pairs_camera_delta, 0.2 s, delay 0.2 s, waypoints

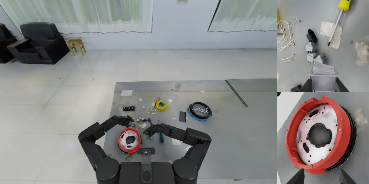R 64 366 1025, -76 40 51, 54 -7 84, 42. L -50 305 1132, 60 28 75, -38 92 -4, 25. Camera 1158, -2 -69 -72

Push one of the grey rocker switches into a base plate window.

R: position x=-5 y=-2 z=+2 rotation rx=+0.1 ry=-0.4 rz=-0.8 grip=+1 | L: position x=+36 y=+36 z=-59 rotation rx=+10.1 ry=+5.6 rz=-7.4 grip=-25
